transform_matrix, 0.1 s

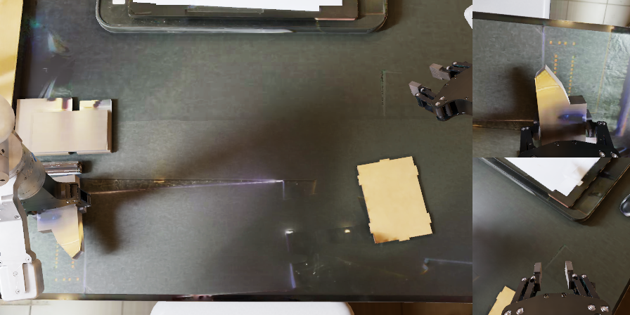R 453 -229 143, 54 46 -70, 65 -76 -1, 32. L 299 287 44, -9 -2 -100, -16 99 0, 58. Camera 151 15 856, 27 2 -96, 1 -100 -2
right matrix: 0.538 0.649 0.538 0.453 0.454 -0.761 0.463 -0.229 0.710 -0.005 -0.704 0.143; gripper: 0.032
left matrix: -0.983 -0.163 -0.088 0.299 -0.162 0.987 -0.017 0.287 0.090 -0.002 -0.996 0.044; gripper: 0.058

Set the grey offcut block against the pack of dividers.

right matrix: 0.539 0.649 0.537 0.453 0.454 -0.761 0.464 -0.228 0.709 -0.006 -0.705 0.144
left matrix: -0.989 -0.120 -0.089 0.298 -0.119 0.993 -0.013 0.298 0.090 -0.002 -0.996 0.043; gripper: 0.040
